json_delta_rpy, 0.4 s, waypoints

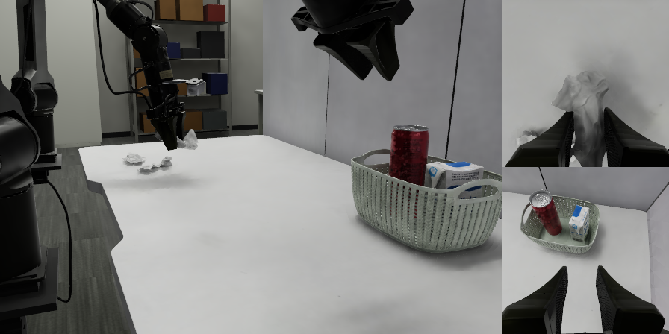R 391 -373 248, 67 15 -72, 21 -98 -1, 29. L 275 159 78, 16 -12 -98, -57 -82 0, 29. Camera 81 -800 255, 35 91 -23, 93 -36 0

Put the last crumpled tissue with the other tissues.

{"right": {"position": {"x": 0.1, "y": -0.1, "z": 0.0}, "rotation": {"roll": -0.1, "pitch": 0.0, "yaw": 0.0}}, "left": {"position": {"x": 21.7, "y": 157.9, "z": -9.6}, "rotation": {"roll": -0.1, "pitch": -0.1, "yaw": 12.8}, "grip": 0.00}}
